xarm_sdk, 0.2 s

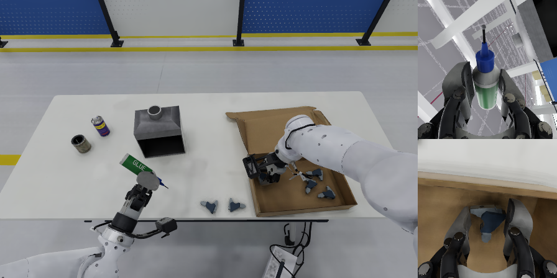R 511 -144 23, -10 35 -93, 98 21 -2, 47. L 423 201 212, 92 -36 15, 32 48 -81, 34. Camera 145 25 774, 58 2 -81, 1 -100 -2
right.set_servo_cartesian([511.2, -143.9, 23.4, -178.7, -21.3, 101.9])
right.set_gripper_position(332)
left.set_servo_cartesian([423.4, 201.0, 212.0, -79.5, 34.2, -105.4])
left.set_gripper_position(243)

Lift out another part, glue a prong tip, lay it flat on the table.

right.set_servo_cartesian([511.1, -139.2, 42.1, -177.0, -24.5, 92.3])
right.set_gripper_position(17)
left.set_servo_cartesian([423.4, 201.0, 212.0, -79.4, 34.2, -105.4])
left.set_gripper_position(0)
